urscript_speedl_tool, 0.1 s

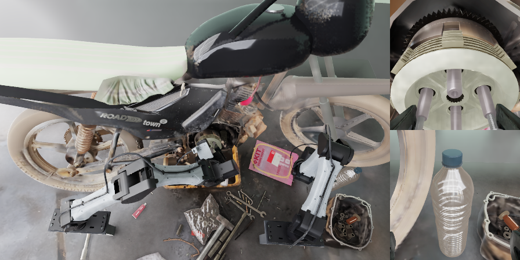R 689 1060 364, 96 28 -1, 0 -2 -100, 98. L 86 909 402, 1 51 86, 85 -46 27, 65. Camera 1325, 2 88 48, 100 -2 0

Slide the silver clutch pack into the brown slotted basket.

speedl(in_tool([0.000, 0.000, 0.000, 0.00, 0.00, 0.00]), a=5) # right
rq_move(1) # right
speedl(in_tool([0.005, -0.013, 0.019, 0.00, 0.00, 0.00]), a=5) # left
rq_move(191) # left
